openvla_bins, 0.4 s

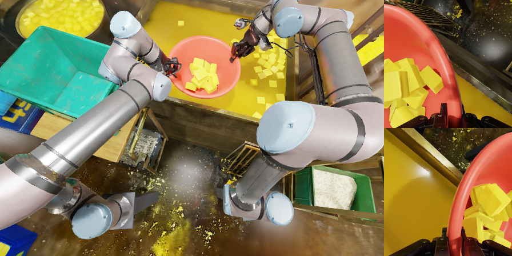R 206 -339 756, -41 37 83, -85 16 -50, 18. L -91 -244 714, 33 14 93, -89 38 26, 18. Camera 953, 3 -34 -94

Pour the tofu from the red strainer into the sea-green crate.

114 128 114 132 126 129 1 115 128 114 131 126 129 0
